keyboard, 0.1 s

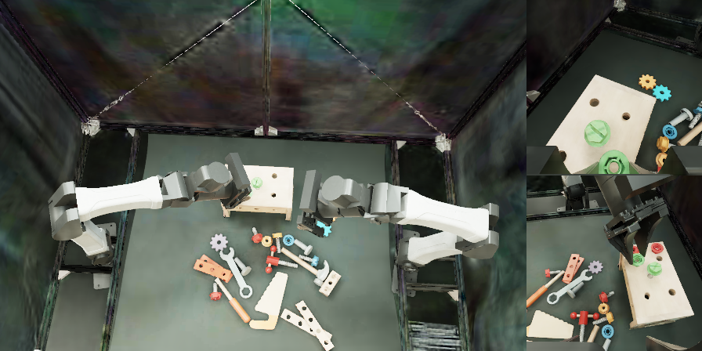R 101 1083 336, -75 64 17, 21 -1 98, 74. L -58 1171 424, 74 60 30, 37 0 -93, 31. Camera 1347, 0 93 38, 100 0 0

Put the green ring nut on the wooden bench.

L> a1 f1 x31
